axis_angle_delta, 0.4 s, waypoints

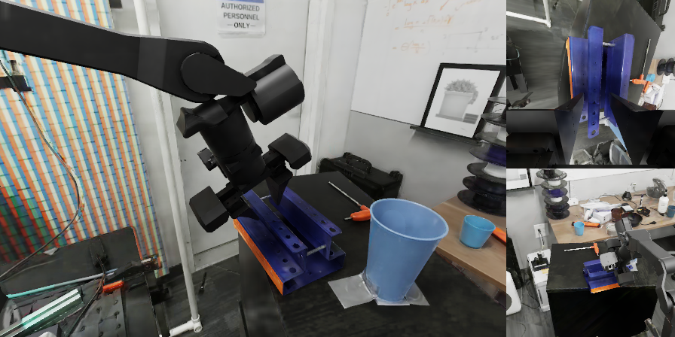R 408 -8 101, 43 12 -90, 90 -3 43, 38. Camera 227 -304 337, 43 80 -43, 88 -48 -1

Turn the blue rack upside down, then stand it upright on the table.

position: 2.3 0.9 -4.7; rotation: -0.12 0.15 0.98 0.9; gripper: 4.0
